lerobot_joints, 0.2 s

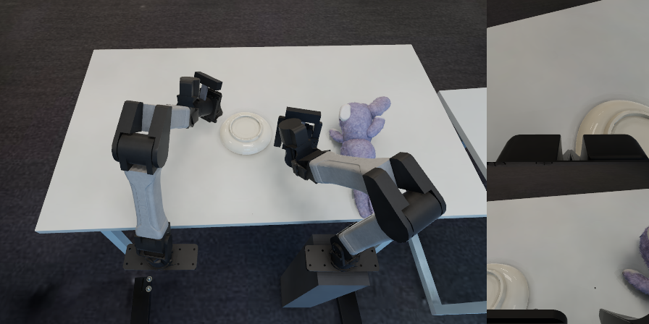R joints 32 84 35 18 39 20, 358 -140 89, 90 -18 -41, -19 -98 2, 74. L joints -9 115 67 13 26 11, 487 108 44, 66 -54 -52, -59 -80 9, 0. Camera -184 33 846, 51 -1 -86, 1 -100 1
{"right_j1.pos": 31.9, "right_j2.pos": 84.4, "right_j3.pos": 35.4, "right_j4.pos": 17.5, "right_j5.pos": 38.8, "right_j6.pos": 19.8, "right_grip.pos": 100, "left_j1.pos": -9.0, "left_j2.pos": 115.3, "left_j3.pos": 66.7, "left_j4.pos": 13.2, "left_j5.pos": 25.7, "left_j6.pos": 11.0, "left_grip.pos": 0}

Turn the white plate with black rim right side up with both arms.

{"right_j1.pos": 36.4, "right_j2.pos": 94.7, "right_j3.pos": 35.1, "right_j4.pos": 25.0, "right_j5.pos": 47.3, "right_j6.pos": 24.4, "right_grip.pos": 100, "left_j1.pos": -8.9, "left_j2.pos": 117.3, "left_j3.pos": 66.4, "left_j4.pos": 15.5, "left_j5.pos": 27.9, "left_j6.pos": 10.6, "left_grip.pos": 0}
